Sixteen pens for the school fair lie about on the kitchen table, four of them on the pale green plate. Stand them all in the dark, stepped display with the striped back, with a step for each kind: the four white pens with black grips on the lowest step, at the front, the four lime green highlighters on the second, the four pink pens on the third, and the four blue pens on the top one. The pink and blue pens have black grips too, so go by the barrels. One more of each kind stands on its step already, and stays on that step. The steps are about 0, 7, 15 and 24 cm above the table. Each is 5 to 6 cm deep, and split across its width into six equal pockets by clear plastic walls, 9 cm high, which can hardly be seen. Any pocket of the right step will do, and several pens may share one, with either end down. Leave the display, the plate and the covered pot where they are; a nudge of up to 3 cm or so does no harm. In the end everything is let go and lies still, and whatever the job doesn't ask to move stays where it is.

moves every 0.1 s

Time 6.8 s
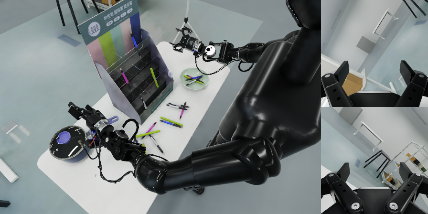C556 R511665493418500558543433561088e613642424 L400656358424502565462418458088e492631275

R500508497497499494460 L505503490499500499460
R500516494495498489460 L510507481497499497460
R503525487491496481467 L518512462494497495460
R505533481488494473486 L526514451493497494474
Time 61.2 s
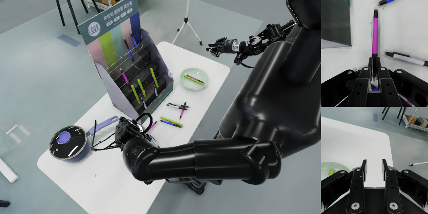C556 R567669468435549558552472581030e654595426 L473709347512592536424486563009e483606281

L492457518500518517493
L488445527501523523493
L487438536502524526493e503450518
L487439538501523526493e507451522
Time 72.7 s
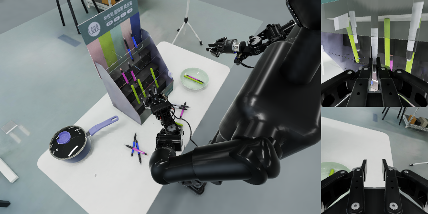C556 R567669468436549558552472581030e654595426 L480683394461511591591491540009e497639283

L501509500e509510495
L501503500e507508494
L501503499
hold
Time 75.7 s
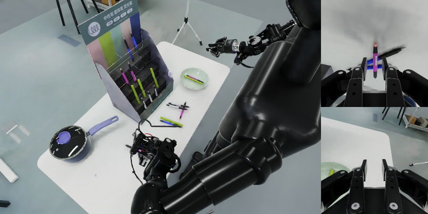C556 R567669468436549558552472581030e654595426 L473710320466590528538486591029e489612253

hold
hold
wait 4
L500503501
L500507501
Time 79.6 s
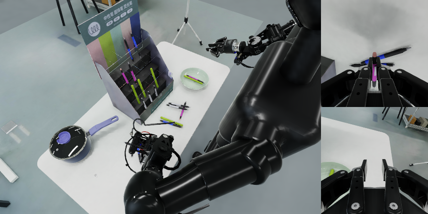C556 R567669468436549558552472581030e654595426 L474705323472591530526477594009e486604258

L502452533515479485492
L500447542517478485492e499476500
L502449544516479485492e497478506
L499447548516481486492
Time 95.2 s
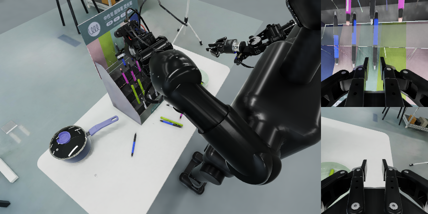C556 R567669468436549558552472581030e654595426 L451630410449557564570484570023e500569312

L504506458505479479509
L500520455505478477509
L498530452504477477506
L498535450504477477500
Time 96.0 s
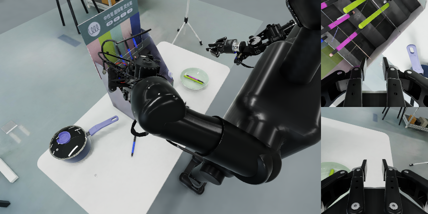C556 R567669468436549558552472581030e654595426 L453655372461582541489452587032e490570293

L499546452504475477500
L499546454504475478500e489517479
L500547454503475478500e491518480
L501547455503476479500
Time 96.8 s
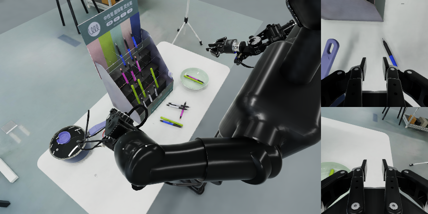C556 R567669468436549558552472581030e654595426 L455693338492594534412477542032e483589275

L507550460504473480500
L508550462503473481500
L507541473502479486500
L505531482501485490500
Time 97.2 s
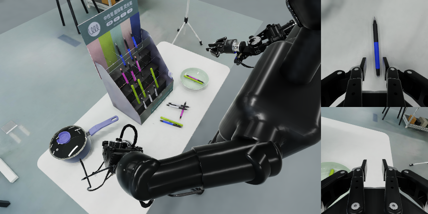C556 R567669468436549558552472581030e654595426 L457710326501592538400498509032e483601269

L504515494501493495500
L503506497
hold
hold
L500503501
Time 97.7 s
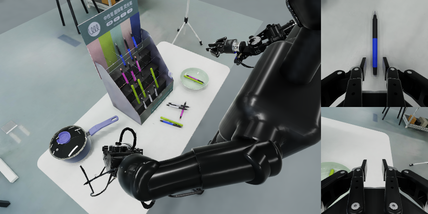C556 R567669468436549558552472581030e654595426 L457712325502592538400500505032e483604269

L500507502
L500508501
L501508501
L501508501
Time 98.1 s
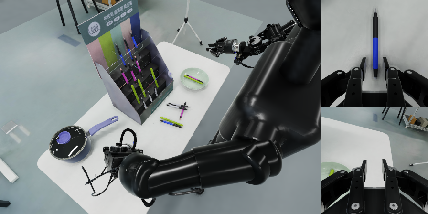C556 R567669468436549558552472581030e654595426 L457715325502592538400500505032e483606271

L501507500
L500506500
L500505500
L501503501501500500469
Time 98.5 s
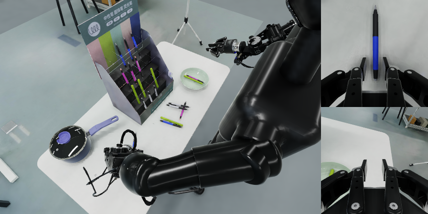C556 R567669468436549558552472581030e654595426 L457717325502592539400500505025e483608271

L501501501501500500469
L500500500500500500482
L500500500500500500493
L500500500500500500493
L500500500500500500493
L500496500
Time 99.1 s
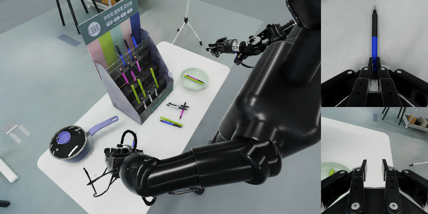C556 R567669468436549558552472581030e654595426 L458717325502592539400500506008e483608271

L500492500
L498490499
L498490499
L498491499
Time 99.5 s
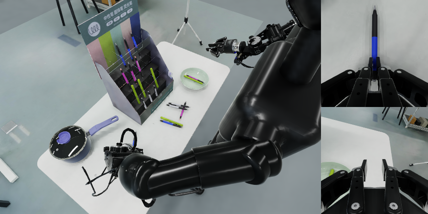C556 R567669468436549558552472581030e654595426 L458714326503592540400501505008e483606270

L498491499
L499494498
L499498498
L499500498
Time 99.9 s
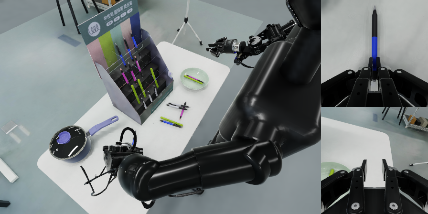C556 R567669468436549558552472581030e654595426 L458712325502592539400500505008e483603269

hold
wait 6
L498487503498506503493
L495474506497512507493
L488453517497519513493
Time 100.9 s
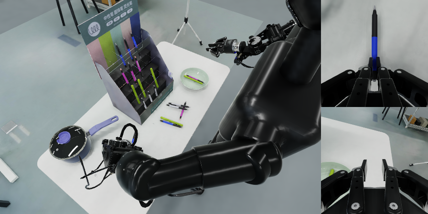C556 R567669468436549558552472581030e654595426 L457705326500594535402493519008e483598270

L485441522495524517493
L483434530495525519493
L483435532495524520493
L485437536495523520493
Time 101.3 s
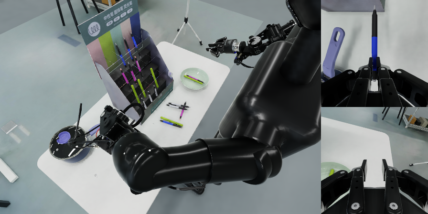C556 R567669468436549558552472581030e654595426 L450681336485595528419472552008e484582274

L488439540495523520493
L489442544495523520493
L489445545495522521493e516465533
L491446548495522522493e520466537
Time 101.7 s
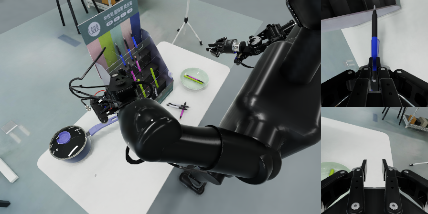C556 R567669468436549558552472581030e654595426 L445661349469591528446459574008e488570282

L491445550495522523493
L493446550495521523493
L495449548494520523493
L497449549494520523493e529479535
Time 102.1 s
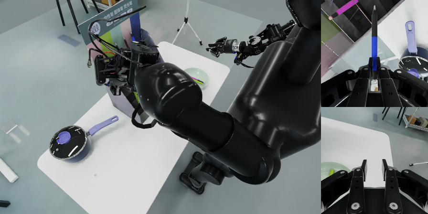C556 R567669468436549558552472581030e654595426 L441637371447578534491455589008e498560296

L497449549494520523493e531481534
L498447550494521525493
L499449550494521525493
L499455549494520525493
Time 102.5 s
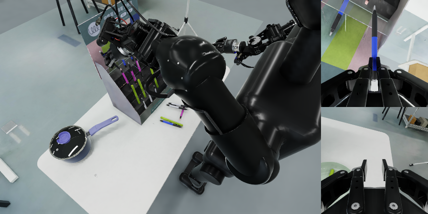C556 R567669468436549558552472581030e654595426 L438615390434559546532467589008e507556307

L499458549494520526493
L500474541493518522493
L499486533493516519493
L499501522493512515493
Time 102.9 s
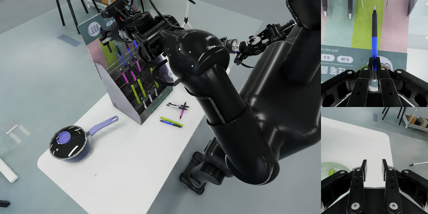C556 R567669468436549558552472581030e654595426 L437604406431542559561490579008e511558315

L500508514495509511493
L502521507497505504493
L503532501
L504545499495500495493e485516501
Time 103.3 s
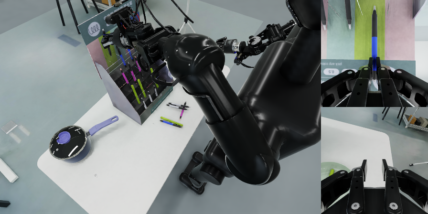C556 R567669468436549558552472581030e654595426 L437612408432540561566497575008e510562318

L505552498493500492493e482521501
L502545497495500491493
L501537497496500493493
L502526499497500496493
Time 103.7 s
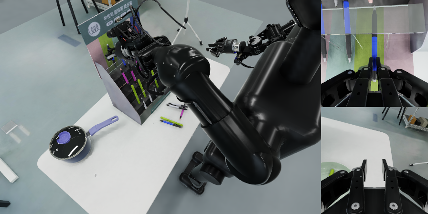C556 R567669468436549558552472581030e654595426 L438628407436550558565496576008e505568318

L504522500497500496493
L503512501e494508499
L502505501e494505497
L500502499
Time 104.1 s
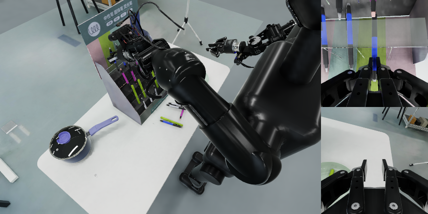C556 R567669468436549558552472581030e654595426 L439632407437553557565496575008e503571319

hold
hold
hold
L500501500500500500516
L500501500500500500516
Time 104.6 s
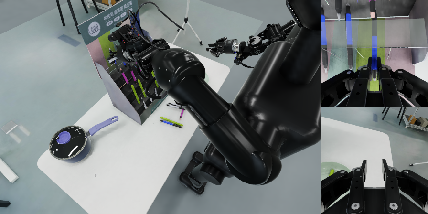C556 R567669468436549558552472581030e654595426 L439632407437553557565496576016e503571318

L500501500500500500512
hold
hold
hold
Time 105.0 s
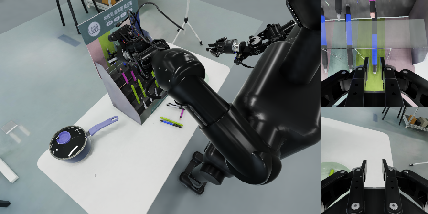C556 R567669468436549558552472581030e654595426 L439632407437553557565496576023e503570318

hold
L507491494
L514482488
L529497480496498490500
L542520474490496481500
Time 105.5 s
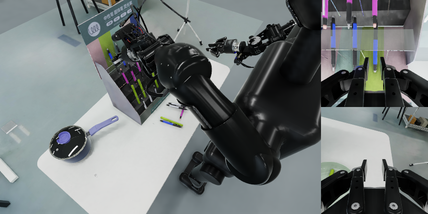C556 R567669468436549558552472581030e654595426 L448633400442562552563494577023e504565314

L543540477489497480500
L537549482490497482500
L536558481490497483500
L538560482491497483500
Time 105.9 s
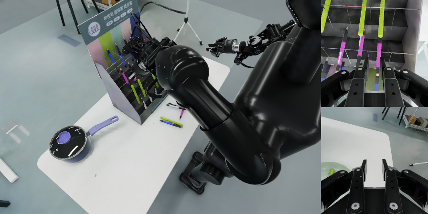C556 R567669468436549558552472581030e654595426 L464653392459582540557489582023e503567315

L539561481490497483500
L539560480490497484500
L539559480492497484500
L539558479492497485500
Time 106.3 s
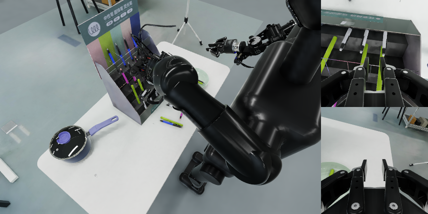C556 R567669468436549558552472581030e654595426 L479677384477594527550487586023e501577319

L539559478492497485500e499529512
L538560479493497485500e499533512
L535561480493496487500
L534563480493496487500
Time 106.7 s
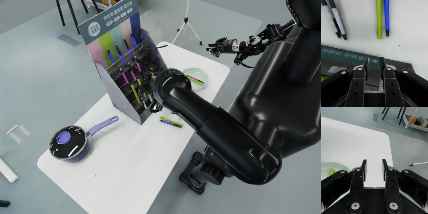C556 R567669468436549558552472581030e654595426 L493701376495598517542487590023e500590323

L526551485495497489500
L518538491496497492500
L509519497498498496500
L505507498
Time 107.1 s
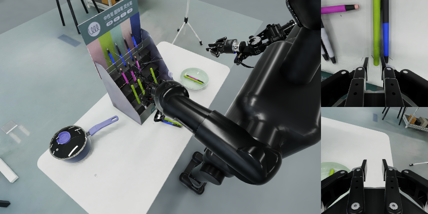C556 R567669468436549558552472581030e654595426 L499713372504599512538487592023e500602324

hold
hold
L501503501
L501506501
L502507501
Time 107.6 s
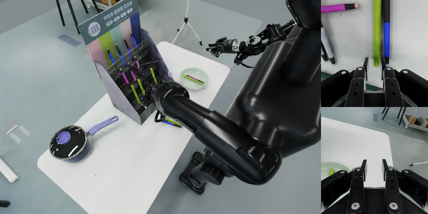C556 R567669468436549558552472581030e654595426 L499715373504599512538487592023e501604324

L502508501
L501508501
L502507500
L502505500
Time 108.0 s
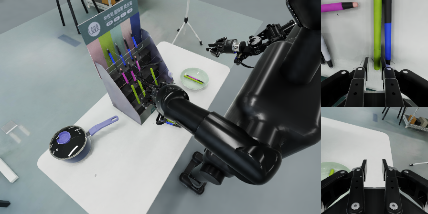C556 R567669468436549558552472581030e654595426 L500718373504599512538487592023e501607324

L501504500
L500503501500500500490
L501501500500500500490
L501501500500500500493
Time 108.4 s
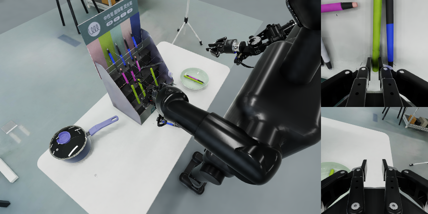C556 R567669468436549558552472581030e654595426 L500718373504599512538487592014e501608324

hold
L499500500500500500487
L500500500500500500488
L500500500500500500493
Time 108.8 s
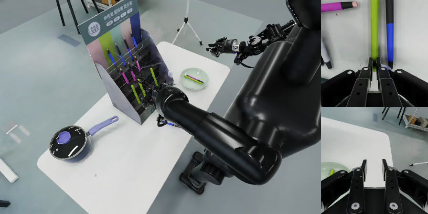C556 R567669468436549558552472581030e654595426 L500718373504599512538487592009e501608324

L500500500500500500493
L500500500500500500493
L500496499
L500493499
L498490500
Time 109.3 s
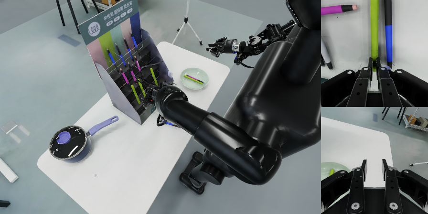C556 R567669468436549558552472581030e654595426 L500717373504599512538488592009e501607323

L498490500
L498490500
L498490500
L498493501
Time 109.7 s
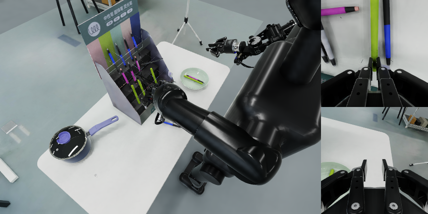C556 R567669468436549558552472581030e654595426 L500714372504599512538488592009e499603323

L499497501
hold
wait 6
L497487505505504505493
L494474510509507509493
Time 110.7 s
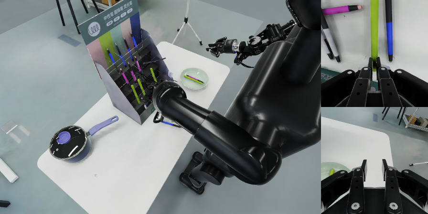C556 R567669468436549558552472581030e654595426 L500710374500599517542484590009e499599322

L487456520515511516493
L481444529520513521493
L480440534522513521493
L478441535523512522493e495474485
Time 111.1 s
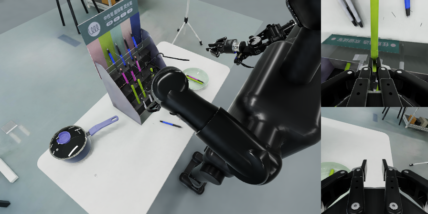C556 R567669468436549558552472581030e654595426 L492688387478585547563475574009e498583319

L479444534523512522493e494484486
L481446532523511520493
L481447530523510521493
L483448529523510522493
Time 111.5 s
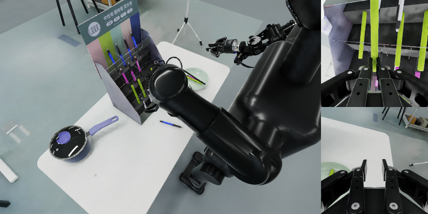C556 R567669468436549558552472581030e654595426 L483664402465553577581476553009e496579315

L486452526523509522493
L487455524523509523493e483527488
L490470519519508521493e471549474
L482477513520505518493e472561470
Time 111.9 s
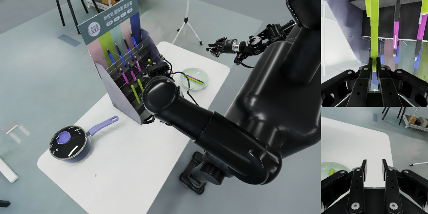C556 R567669468436549558552472581030e654595426 L481646413468516593593489534009e492588312

L481492505516503515493e481560475
L484507498511501511493e491554481
L492527495504499504493
L498537496499499499493
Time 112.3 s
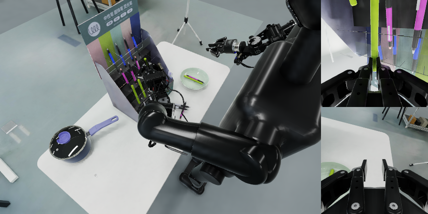C556 R567669468436549558552472581030e654595426 L475648414469498595595497531009e488608305

L504545498496500495493
L505549498494500492493e507536493
L505544498494500493493e507535490
L502539496496499494493
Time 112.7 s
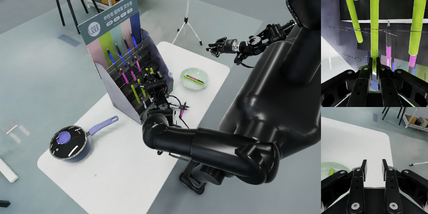C556 R567669468436549558552472581030e654595426 L477665413469507595594491532009e491619304

L502529498497500495493
L503521500497500496493
L502510500e503512495
L503504500e502509494
